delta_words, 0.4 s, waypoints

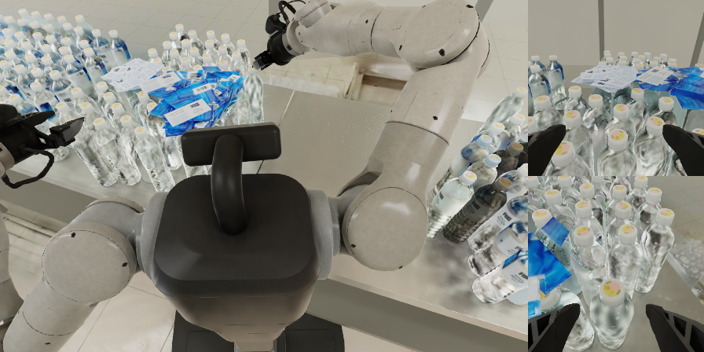R -13 499 820, -55 67 50, 67 -1 74, 57. L -467 458 536, 31 27 91, 95 -2 -32, 82. Camera 771, -1 78 62, 100 2 0

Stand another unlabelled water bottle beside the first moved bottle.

R left 29 down 37 away 26 tipaway 0 close 8
